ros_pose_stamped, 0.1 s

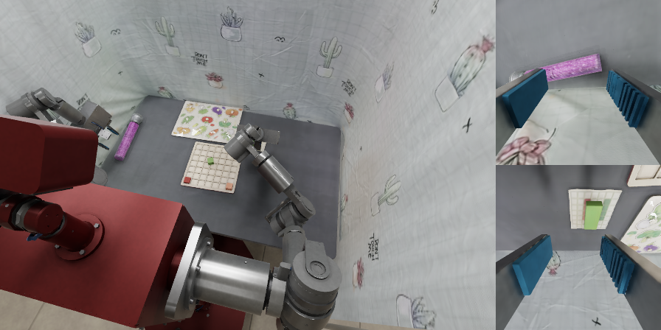R 558 -186 117, 58 -1 -81, 0 100 -1, 49. L 400 383 132, 24 0 -97, -95 20 -23, 60. Camera -36 -268 910, 49 11 -86, 22 -97 0
right_pose: {position: {x: 0.5577, y: -0.1858, z: 0.1174}, orientation: {x: 0.000, y: 0.953, z: -0.003, w: 0.304}}
right_gripper: {position: 0.0488}
left_pose: {position: {x: 0.3995, y: 0.3832, z: 0.1319}, orientation: {x: -0.628, y: 0.769, z: -0.074, w: 0.094}}
left_gripper: {position: 0.0600}

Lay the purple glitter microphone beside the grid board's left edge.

right_pose: {position: {x: 0.5577, y: -0.1859, z: 0.1176}, orientation: {x: 0.000, y: 0.953, z: -0.003, w: 0.304}}
right_gripper: {position: 0.0486}
left_pose: {position: {x: 0.4113, y: 0.3805, z: 0.1262}, orientation: {x: -0.592, y: 0.798, z: -0.059, w: 0.092}}
left_gripper: {position: 0.0586}
